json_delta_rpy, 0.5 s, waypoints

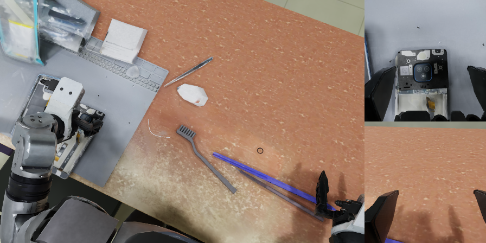R 297 -205 89, 90 27 -35, 27 -96 -5, 81. L 166 329 52, 54 1 -84, 3 -100 0, 77. Camera 65 27 731, 27 15 -95, 49 -87 0

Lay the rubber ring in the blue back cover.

{"right": {"position": {"x": 0.0, "y": 0.1, "z": 0.1}}, "left": {"position": {"x": 54.1, "y": -146.7, "z": 15.1}, "rotation": {"roll": -0.6, "pitch": -0.4, "yaw": -36.0}, "grip": 0.33}}
